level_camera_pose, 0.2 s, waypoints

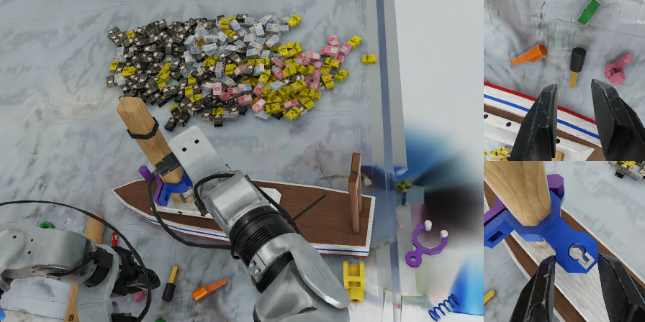R -186 614 396, -38 70 60, 85 0 53, 30. L -283 652 258, 25 96 11, -97 24 7, 23. Camera 717, -17 81 56, 98 21 0
R453654349462570560585500553030 L429663315525596511403524507023

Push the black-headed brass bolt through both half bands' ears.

R453654349462570560585501553000 L430665315513598514401512510023
